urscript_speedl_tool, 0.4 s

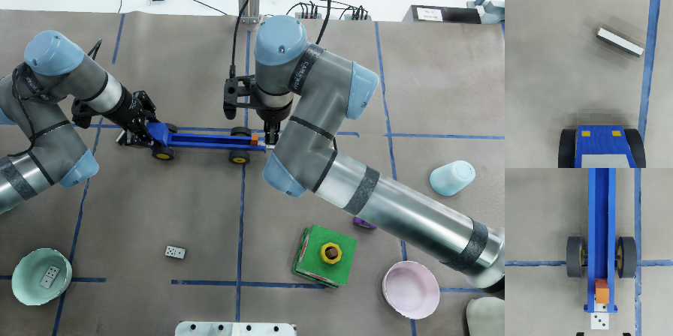R 51 696 346, 2 100 0, 4 0 100, 37. L -227 735 360, 34 94 -3, 3 2 100, 47. Camera 807, 1 94 35, 100 -1 0

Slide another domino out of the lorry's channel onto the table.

speedl(in_tool([-0.009, 0.001, 0.001, 0.00, 0.01, 0.01]), a=5) # right
rq_move(150) # right
speedl(in_tool([0.000, 0.000, 0.000, 0.00, 0.00, 0.00]), a=5) # left
rq_move(237) # left
